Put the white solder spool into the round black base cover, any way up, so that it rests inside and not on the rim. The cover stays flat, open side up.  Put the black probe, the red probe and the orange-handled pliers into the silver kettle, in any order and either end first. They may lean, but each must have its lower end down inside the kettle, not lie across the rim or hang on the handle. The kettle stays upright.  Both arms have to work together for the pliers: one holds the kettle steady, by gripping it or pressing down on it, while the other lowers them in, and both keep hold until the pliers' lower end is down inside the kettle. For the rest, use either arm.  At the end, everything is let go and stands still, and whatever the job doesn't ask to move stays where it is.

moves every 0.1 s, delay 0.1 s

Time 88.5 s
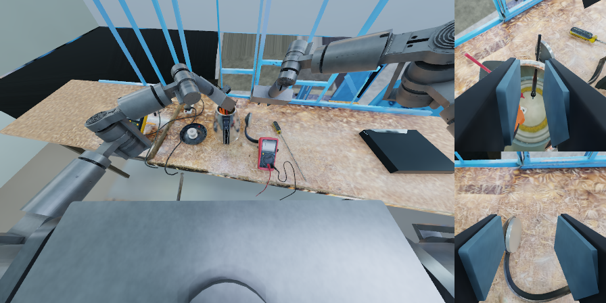C558 R549605393505576565599505486039e591521314 L506598385549571550567506426023e419564316 E500558

L500491500500500500510e498488501
L500497500e498492501
hold
hold
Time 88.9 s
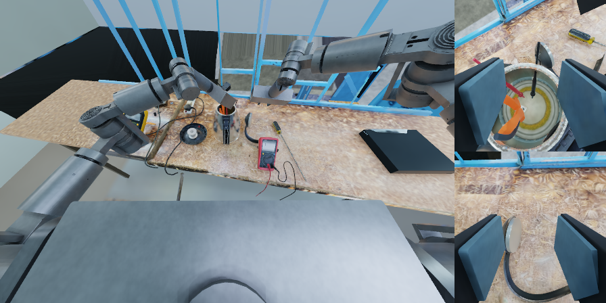C558 R549605393505576565599505486039e591521314 L506596385549572549567505426039e418561317 E500558

hold
L476502518496492495500e487506501
L419511554488474483500e459521501
L371524572482460476500e439531497
L385526552485467481500e450525494
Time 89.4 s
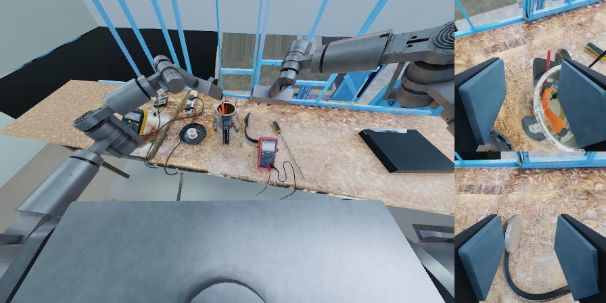C558 R549605393505576565599505486039e591521314 L484598400547570554583485446039e409565317 E500558

L451512518494487492500e479511496
L492502503
L501500500
hold
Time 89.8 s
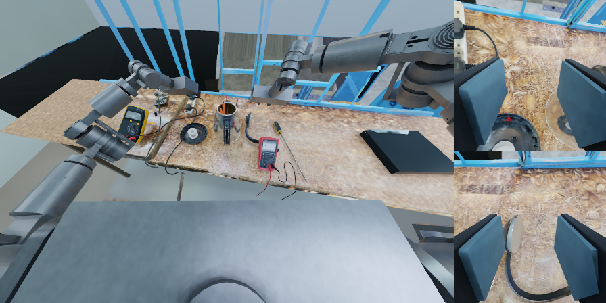C558 R549605393505576565599505486039e591521314 L461603409544570557590471467039e398570316 E500558

hold
hold
hold
hold
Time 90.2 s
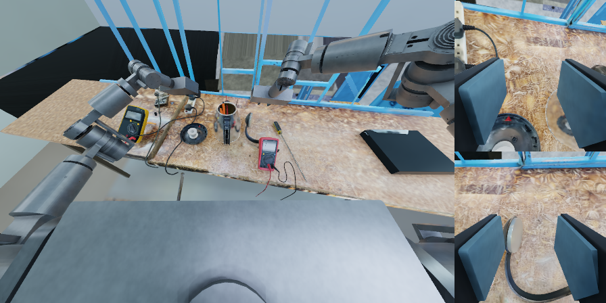C558 R549605393505576565599505486039e591521314 L461603409544570557590471467039e398570316 E500558

hold
hold
hold
hold
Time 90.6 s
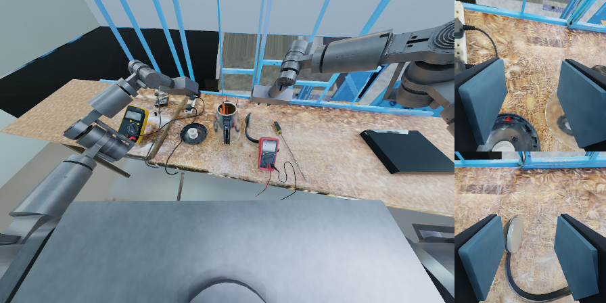C558 R549605393505576565599505486039e591521314 L461603409544570557590471467039e398570316 E500558

hold
hold
hold
hold
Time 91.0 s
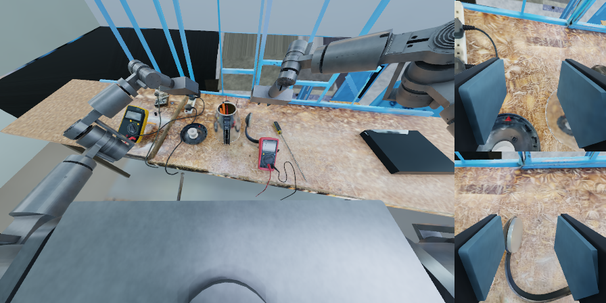C558 R549605393505576565599505486039e591521314 L461603409544570557590471467039e398570316 E500558

done
